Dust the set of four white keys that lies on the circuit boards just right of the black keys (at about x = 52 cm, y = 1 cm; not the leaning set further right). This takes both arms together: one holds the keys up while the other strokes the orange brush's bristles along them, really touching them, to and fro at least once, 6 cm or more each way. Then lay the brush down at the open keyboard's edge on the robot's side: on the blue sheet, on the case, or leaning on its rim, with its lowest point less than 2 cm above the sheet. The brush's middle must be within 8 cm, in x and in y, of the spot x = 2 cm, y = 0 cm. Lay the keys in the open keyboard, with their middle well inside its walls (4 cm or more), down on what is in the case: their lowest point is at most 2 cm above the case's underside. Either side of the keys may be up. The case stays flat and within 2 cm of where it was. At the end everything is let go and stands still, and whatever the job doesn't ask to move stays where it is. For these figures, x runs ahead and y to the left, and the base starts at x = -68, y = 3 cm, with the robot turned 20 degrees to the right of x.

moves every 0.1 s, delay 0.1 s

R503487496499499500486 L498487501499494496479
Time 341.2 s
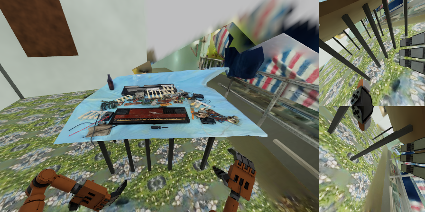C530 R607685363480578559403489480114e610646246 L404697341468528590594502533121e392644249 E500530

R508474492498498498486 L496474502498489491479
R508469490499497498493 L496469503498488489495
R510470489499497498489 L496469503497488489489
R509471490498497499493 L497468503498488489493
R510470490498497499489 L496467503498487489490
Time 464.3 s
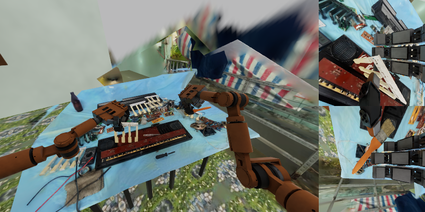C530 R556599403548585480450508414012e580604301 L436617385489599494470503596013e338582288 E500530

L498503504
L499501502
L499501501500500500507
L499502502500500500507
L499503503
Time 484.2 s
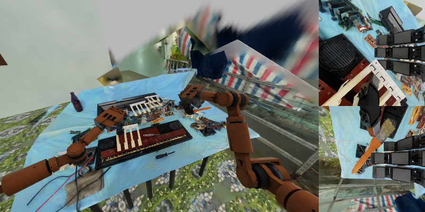C530 R556599403548585480450508414012e580604301 L429631394487599499454495589023e346600284 E500530

L499502501500499500500
L500502502
L500502502
L500502501
L500502501500499500500
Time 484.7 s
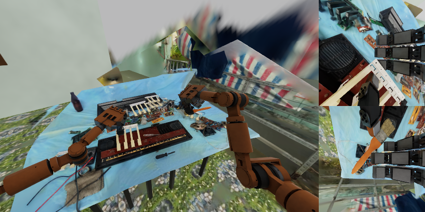C530 R556599403548585480450508414012e580604301 L428632395487599499454495588023e346601285 E500530

L500502501
L499502501
hold
hold
hold
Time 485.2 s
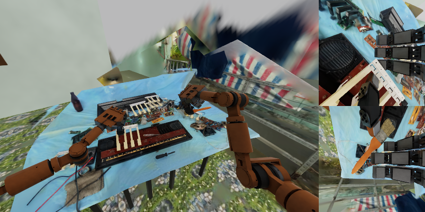C530 R556599403548585480450508414012e580604301 L428632396487599499453495588023e347602285 E500530

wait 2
L499505504500500500505
L498509507500500500505
L497510507500501500500
L498508506
L497508505499501501505
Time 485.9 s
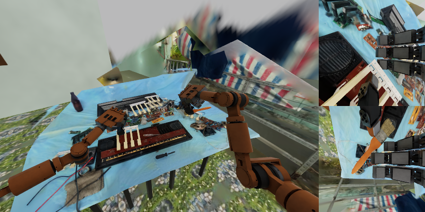C530 R556599403548585480450508414012e580604301 L427636399488599499454495588027e349604284 E500530

L498507505499501500506
L498506505
L498506504500501500500
L499506503
L499504503
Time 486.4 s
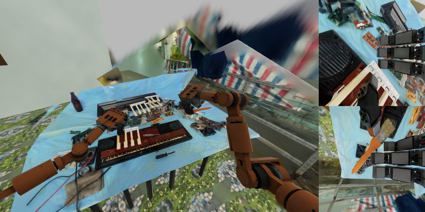C530 R556599403548585480450508414012e580604301 L427639401488599498455496589032e350606284 E500530

L499503502500500500505
L499504502499500500505
L499505502
L500504501
L500503501
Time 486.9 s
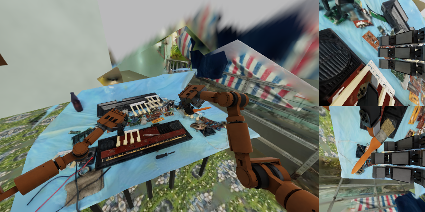C530 R556599403548585480450508414012e580604301 L426641402488599497455497589037e351607284 E500530

L499503501
L499503501
L500502501
L500502501
L500502501
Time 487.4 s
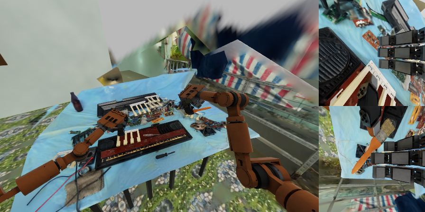C530 R556599403548585480450508414012e580604301 L426642402488599498455497589036e352608283 E500530

L499502501499500500500
L499502501
L500502501
L500502501
L500502501500500500505
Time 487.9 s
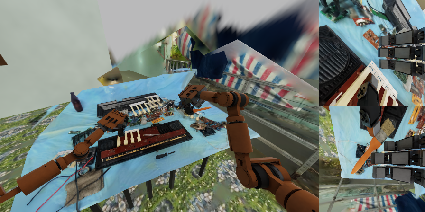C530 R556599403548585480450508414012e580604301 L426644403488599496455498589036e353609283 E500530

L499502501500500500505
L500502501
L500502501
hold
hold
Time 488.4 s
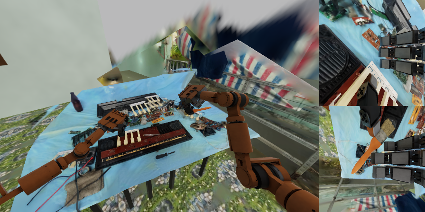C530 R556599403548585480450508414012e580604301 L426645403488599496455498589041e353610283 E500530

hold
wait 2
L500500500501501500500
L500499500504502501500
L499500499503501503494
L499502499502501502494
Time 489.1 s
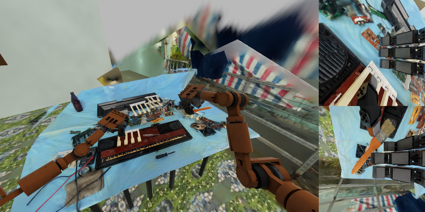C530 R556599403548585480450508414012e580604301 L426644403486599500457494590033e354611282 E500530

L502501498
L501500498
L501500498
L501500498
L500500498
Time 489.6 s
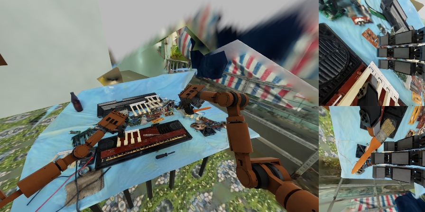C530 R556599403548585480450508414012e580604301 L427645402487599501457494590034e354612281 E500530

L501500498499500500495
L501500498499500500495
L502499497e497497500
L501499497e497497500
L501499498
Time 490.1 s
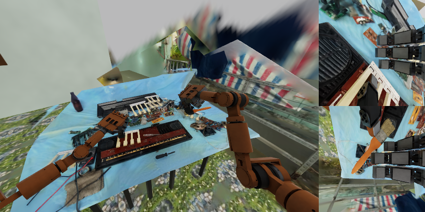C530 R556599403548585480450508414012e580604301 L427645401487599499457495590028e354612280 E500530

L501500498
hold
hold
hold
hold
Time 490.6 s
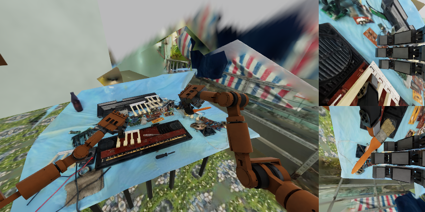C530 R556599403548585480450508414012e580604301 L427645401487599500457494590028e353612280 E500530

hold
hold
hold
L500500500500500500491
L500500499500500500491
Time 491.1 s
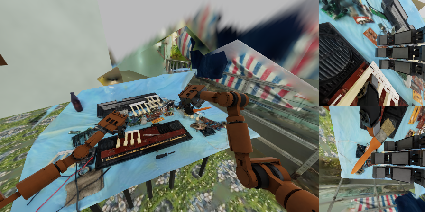C530 R556599403548585480450508414012e580604301 L427645401487599500457495590023e353612280 E500530

L501500499500500500494
L501500499500500500492
L500498499
L500496500
L500492500
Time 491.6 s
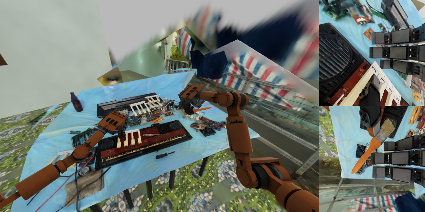C530 R556599403548585480450508414012e580604301 L427645400487599499457495590009e353611280 E500530

L500488499
L502483498
L501480498
L501487499
L500496500
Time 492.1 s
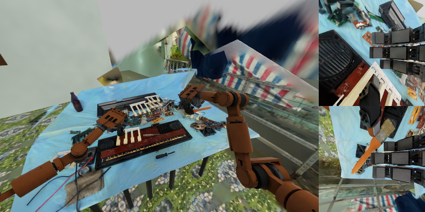C530 R556599403548585480450508414012e580604301 L428638399487599500457495590010e350607282 E500530

hold
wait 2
L507498499501500500500e504502501
L526494497502503501500e512505506
L550489492504506502500e521508511
L566483487506508503500e529509515
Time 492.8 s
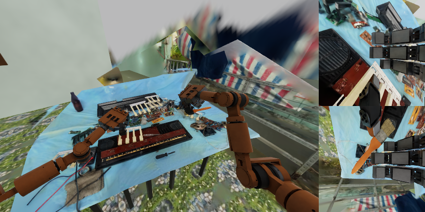C530 R556599403548585480450508414012e580604301 L434636398485599502459492591010e353608284 E500530

L576476482506509503500e535508517
L577473478506510503500e537506517
L568475478506509503500e533504515
L555478480506507503500e528502512
L533486487503504502500e518501507
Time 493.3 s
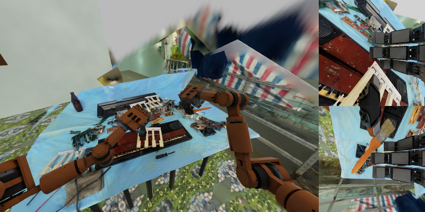C530 R556599403548585480450508414012e580604301 L470625388480596517476479595010e369611292 E500530

L513494495e507501503
L502499499
hold
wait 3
R497502498e499500499
R488508491497501499500e494501498
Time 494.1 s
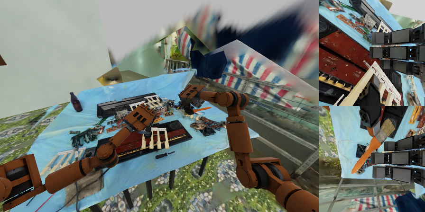C530 R556599403548586480450508414012e580604301 L476622385479596519478477595010e373612293 E500530

R478515482494504498500e487501496
R470518474494507497500e481503493
R467518469494509497500e477504490
R464516465495511497500e474503488
R464512464498512498500e473503487
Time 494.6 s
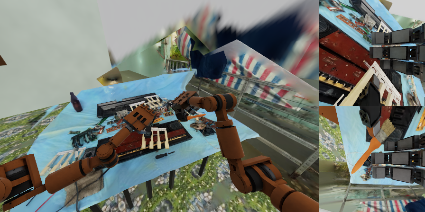C530 R540608389546581464438500421012e571606297 L476622385479596519478477595010e373612293 E500530

R464506465501513499500e474503486
R467501467504514500500e475502486
R471496470506513501500e478502486
R476493475507511503500e482501488
R482493482506508503500e486501490
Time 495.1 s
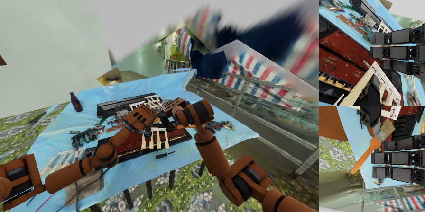C530 R523608373535585460422503438012e559607291 L476622385479596519478477595010e373612293 E500530

R490495490504505501500e491500494
R497498496e497500498
hold
hold
hold
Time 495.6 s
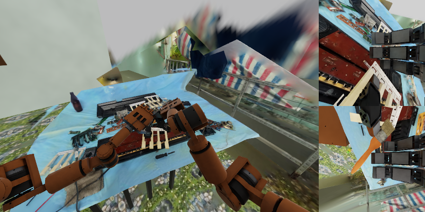C530 R520607370532587462419504441012e556607289 L476622385479596519478477595009e373612293 E500530

hold
R499506500498499501500
R498511500497499502500
R498508499
R498509500498500502500e510500507
R498512500498500503500e512500509
R501508500
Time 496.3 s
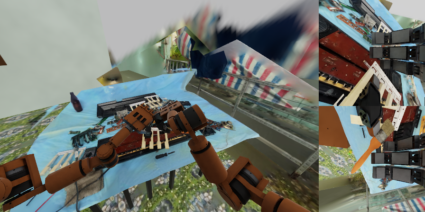C530 R519612370529586459420499441012e558608289 L476622385479596519478477595009e373612293 E500530

R500508499
R498511498
R499509492
R501503487e507503502
R501502486e508502504
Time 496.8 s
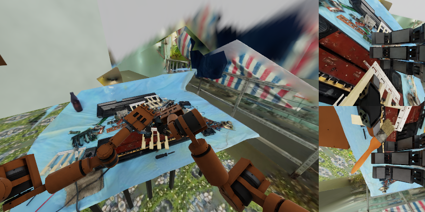C530 R519616368528586459420498441012e560610289 L476622385478596519478476595009e373612293 E500530

R501502491
R501501491
R501502488
R501503486
R501501491e504500503
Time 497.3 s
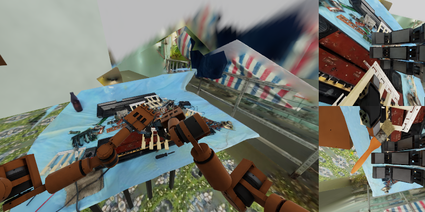C530 R519616362528586459420498440012e562612289 L476622385479596519478477595009e373612293 E500530

R501501491e505499504
R501501488
R501502486
R500502491
R500502491
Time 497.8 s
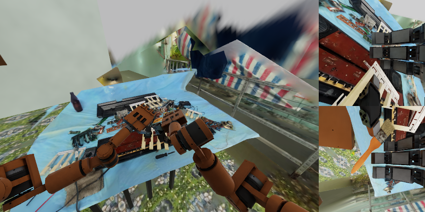C530 R519617356529586459420498441012e564614288 L476622385479596519478477595010e373612293 E500530

R501502487e503501502
R501502486e504500502
R501502491
R501501491
R501502487
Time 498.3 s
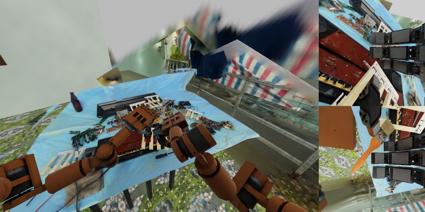C530 R519618350529586459420498441012e565615288 L476622385479596519478477595010e373612293 E500530

R500502485
R500501491
R500500503e503495507
R500500512e504493510
R500499514
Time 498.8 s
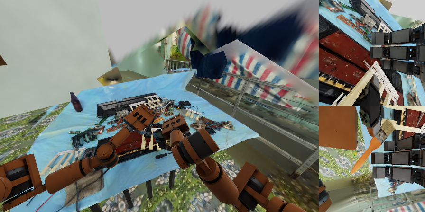C530 R519619347529586458420498441012e565615287 L476622385478596519478476595010e373612293 E500530

R500500509
R499499509
R499499512
R499499514
R499500509
